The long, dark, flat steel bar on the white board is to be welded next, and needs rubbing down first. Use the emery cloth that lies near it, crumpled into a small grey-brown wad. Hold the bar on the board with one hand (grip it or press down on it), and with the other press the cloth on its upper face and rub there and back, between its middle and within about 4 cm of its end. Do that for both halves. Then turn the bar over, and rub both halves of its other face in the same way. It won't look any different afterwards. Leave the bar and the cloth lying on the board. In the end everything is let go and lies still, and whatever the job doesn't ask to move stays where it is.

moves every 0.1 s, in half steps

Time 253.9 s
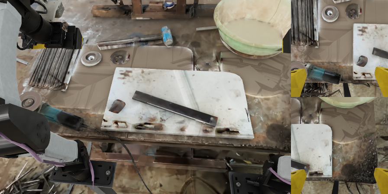C554 R598598353503588547600501491095 L431597370503588548600500493094

R487514498500490500474 L506510498500502500479
R475530494503482501474 L511520496498504501479
R456548490505470502485 L523540492498508501489
R439550489510458503500 L528548490499510503500
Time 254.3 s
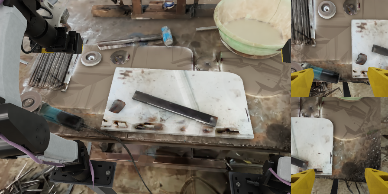C554 R597604352501590545600502495069 L433601370505589545600499491074

R446530497513462502500 L523534492503508501500
R446530502516460503500 L524536496504508501500
R442536503516456503500 L527544499505508502500
R448534501512462504500 L527540497503508501500
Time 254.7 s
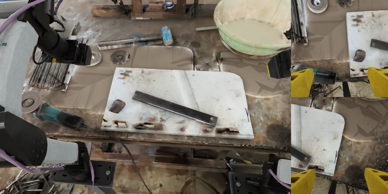C554 R589613350492588546599503513068 L438610367507590542599499484074

R442534499514458504500 L528544497503508501500
R441536501516456505500 L527546499505508502500
R446532497515460506500 L522540497505506502500
R442534499513458506500 L527542497504508501500
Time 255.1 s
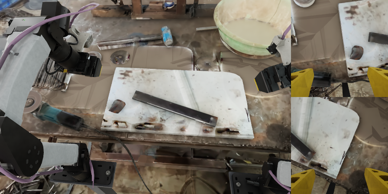C554 R581622347481587545595504532068 L444621365510592538597499477074

R439536500515456506500 L528544501506508500500
R444532498513460506500 L523540500504506501500
R441536495513458506500 L527544499503508501500
R437538496515456507500 L530548500504508501500
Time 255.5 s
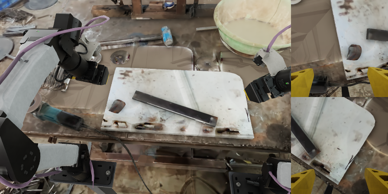C554 R574630346472586543587504549068 L449629364512592536596499471074

R444532496513462506500 L525542500504506501500
R443534494513460506500 L527546497503506501500
R440536497515456507500 L528546501504506501500
R446532495513462508500 L525540500504506501500
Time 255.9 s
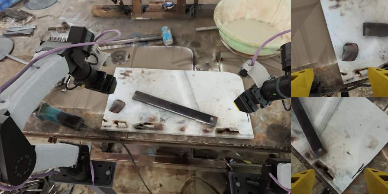C554 R567639344463585539576504564068 L454639362513593533594499465074

R442536492511460509500 L527546497503506501500
R439538495513458508500 L530548500504506501500
R443534494511462509500 L526544502504506499500
R447534493509464508500 L522542501502504499500
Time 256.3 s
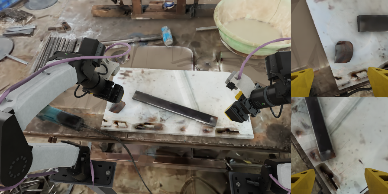C554 R560646342456583534564503577068 L458647360515594532592499460074

R453526497510466509500 L519534506502504499500
R453526497510468509500 L518534504
R458524495505472509500 L518532502500504500500
R466514495505478509500 L511522502
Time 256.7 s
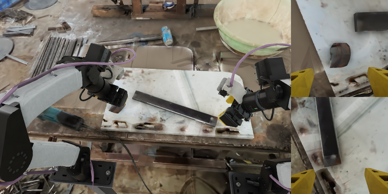C554 R555652342451582530554501584068 L461652360516594531590499457074

R469510496505480509500 L508516504
R472508493504482507500 L505514502
R471510491503482508500 L504514499501500502500
R473510490501484508500 L504516499
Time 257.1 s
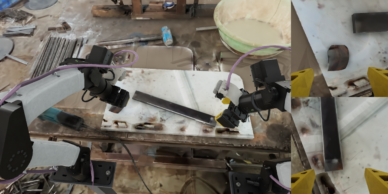C554 R553654342449581529549499587068 L462653360517593532590499456074

R475512489501484508500 L503516497
R475512489501484508500 L501516497498500501500
R477508489500486506500 L499512498
R480502490500488506500 L500508500
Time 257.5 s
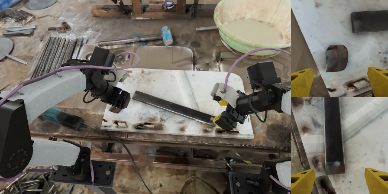C554 R551656342448581527545499589068 L463654360517593531590499456074

R484498491498490507500 L499506498
R486498490498492507500 L499506498
R486498490496494508500 L499506498
R488498489498494507500 L499506498
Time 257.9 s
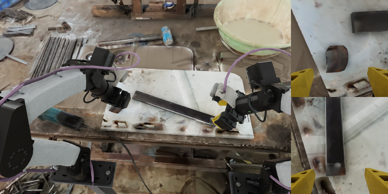C554 R550656342447580527543499590068 L463655360517594531590499456074

R489498491498494505500 L499504498
R491500492498496505500
R496500495
hold
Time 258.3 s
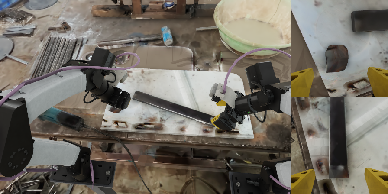C554 R549655341444579525541500591068 L463655360517594531590499456074

hold
hold
R504502499
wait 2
R499520498 L497518499
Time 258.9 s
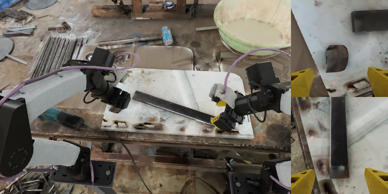C554 R549656341444579524541501591068 L463655360517594531590499456074

R499538498 L496536499
R498550501 L494548502
R497544510 L496546506503502501500
R496532520510502499500 L496534514506502498500
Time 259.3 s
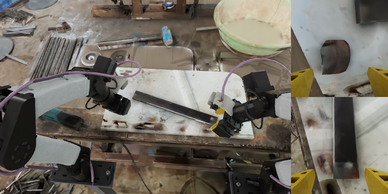C554 R549664338444580520541505591068 L462664358515595528590498456074

R495520523513502500500 L498522518508502497500
R495516523511502501500 L498516518508504497500
R498514520508502499500 L499514515506504500500
R498514518508504499500 L499514511
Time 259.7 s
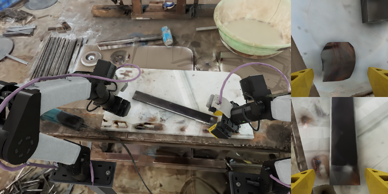C554 R549668339444580522540504591068 L461667359515594529590499456074

R499512515508504499500 L499514509
R499514515506504500500 L499514509
R499512515506504498500 L496514508
R500510513 L496508508
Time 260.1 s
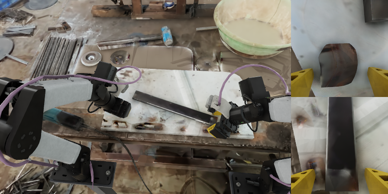C554 R548670340443579524540501592068 L462669359516594530590499455074

R502510506 L496504506
R503510503 L496504501
R505510502 L496504499
R505510502 L496504499
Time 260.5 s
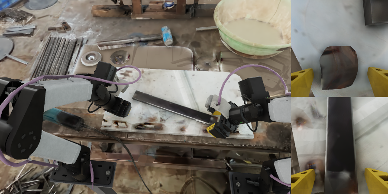C554 R548670340442578524540501592068 L462669360517594531589499455074

R505510502498504494500 L496504499
R506508500 L497504499
R508508499498502494500 L497504497
R508508499 L497504497
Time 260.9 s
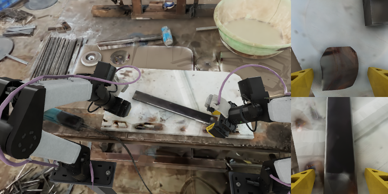C554 R547670341442578525541501591068 L462669360517593531589499454074

R508508497 L497504497
R508508497 L497504497
R508508497 L497504497
R506508498 L497504497
R506508498499502496460 L497504497498500501460
R508508497499502496460 L497504497498500501460
R508508497498502494460 L496504493496500501460
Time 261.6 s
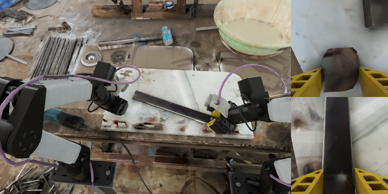C554 R547669341442577526541501591037 L462669361518593532589499454048

R509506495496502495464 L497504492496500501460
R508506493496502495464 L497504492496500501460
R506506494496502495464 L497504492496500501460
R507506496 L497492492496514501490
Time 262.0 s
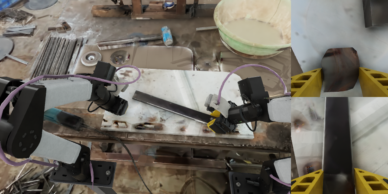C554 R547669341442577526541501591037 L462669361518593532589499454048

R508506493 L500478494497528503490
R508506493 L502464495497542503490
R508506493 L510450499498552501490
R507506496 L516438505501558497490
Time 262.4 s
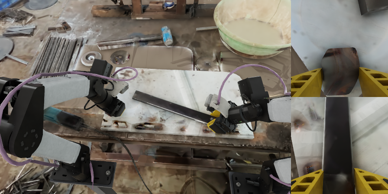C554 R547669341442577526541501591037 L460668359518595525580500440048

R507506496 L523430511506560494490
R507506496 L529434511506562492490
R508506493 L531438510504562492490
R506506494 L536446511504562492490
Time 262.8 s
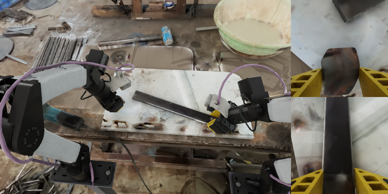C554 R547669341442577526541501591037 L461661360524595519560500420048

R508506493 L541452514503562490490
R507506496 L543460515503562490490
R506506494 L549464519503562490490
R506506494 L554468522505562490490
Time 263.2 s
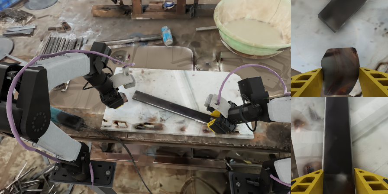C554 R547669341442577526541501591037 L464659363528595510536499407048

R508506493 L559470524505562490490
R508506493 L563472523505562490490
R508506493 L563474523504562488490
R506506494 L560478522504562488490
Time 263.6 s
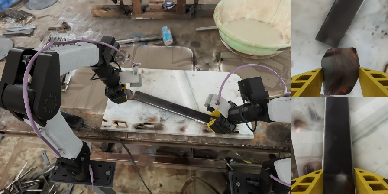C554 R547669341442577526541501591037 L470659367530595501508499400048

R507506496 L557482518502560489490
R507506496 L546480512502544489490
R508506493 L541482507502542489490
R506506494 L538482506502538489490
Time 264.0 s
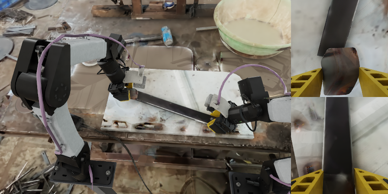C554 R547669341442577526541501591037 L474661369529595495488499401048

R506506494 L539482508501538489490
R506506494 L536480507501528489490
R508506493 L533480504501526489490
R508506493 L532482502501524489490
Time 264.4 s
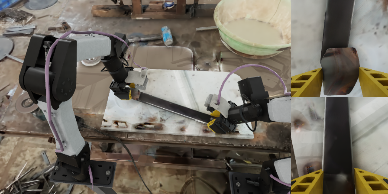C554 R547669341442577526541501591037 L476662371528595490472499404048

R506506494 L535484505501526489490
R507506496 L537486504499528490490
R506506494 L533482504499522490490
R508506493 L528478501499514490490
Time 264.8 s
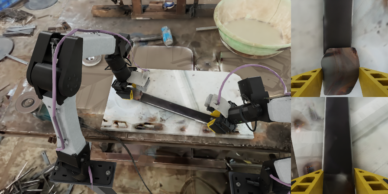C554 R547669341442577526541501591037 L477664372527595487462498408048

R508506493 L524476496499508490490
R506506494 L525474498499504490490
R506506494 L525474498501504489490
R506506494 L525474498499502490490
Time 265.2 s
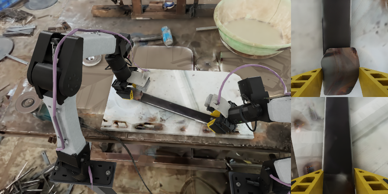C554 R547669341442577526541501591037 L478663371528595486460498409048

R508506493 L521478499499502490490
R508506493 L515482499499500492490
R508506493 L506490498
R506506494 L501494497
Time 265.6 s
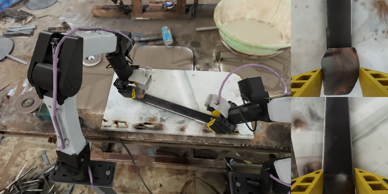C554 R547669341442577526541501591037 L480662371531594485459499409048

R506506494 L500496500
R507506496 L499496503
R506506494 L499496503
R506506494 L499496503
R508506493 L499496503
R508506493 L499496503
R506506494 L499496503
R506506494
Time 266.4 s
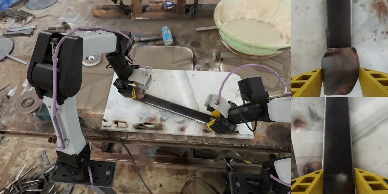C554 R547669341442577526541501591037 L481661371532594485459499409048

R507506496
R508506493
R506506494 L501516502501502502490
R506506494 L501530502
R508506493 L499542504
